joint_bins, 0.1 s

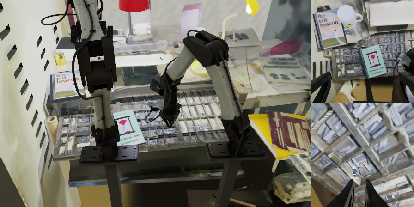R joints 41 122 62 -32 0 -18, 248 -15 -74, -2 -2 -100, 86 -51 -1, 18. L joints 13 76 98 -84 6 12, 270 275 315, 48 0 -88, 0 -100 0, 98. Camera -675 101 756, 79 -4 -61, -5 -100 0

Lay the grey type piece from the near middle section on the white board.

129 131 128 130 128 129 50 128 128 128 128 128 128 255
